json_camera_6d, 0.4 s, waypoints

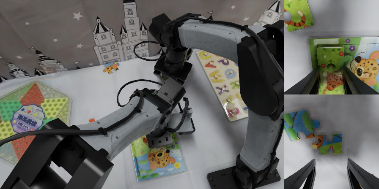R 95 -47 748, 0 45 89, 89 40 -20, 54. L 54 126 674, 18 43 89, 20 87 -46, 38. Camera 684, 0 -44 -90
{"right": {"position": [0.095, -0.047, 0.748], "rotation": [0.447, -0.798, 0.404, 0.894, 0.399, -0.203], "gripper": 0.054}, "left": {"position": [0.054, 0.126, 0.674], "rotation": [0.965, -0.255, -0.068, 0.196, 0.867, -0.458], "gripper": 0.038}}

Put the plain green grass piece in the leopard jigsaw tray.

{"right": {"position": [0.095, -0.047, 0.748], "rotation": [0.447, -0.797, 0.405, 0.894, 0.398, -0.204], "gripper": 0.055}, "left": {"position": [0.057, 0.125, 0.675], "rotation": [0.965, -0.253, -0.069, 0.197, 0.871, -0.450], "gripper": 0.025}}
